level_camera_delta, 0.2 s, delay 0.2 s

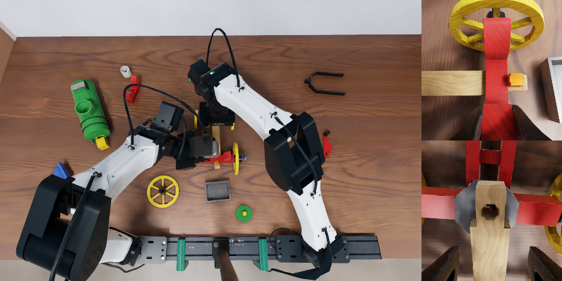R 16 732 317, 0 100 -1, 100 0 2, 48. L -18 706 202, 64 76 2, 3 0 -100, 20. Camera 794, 0 94 34, 100 0 0

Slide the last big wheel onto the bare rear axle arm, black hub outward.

R498503501501499502499 L500500500500500500485
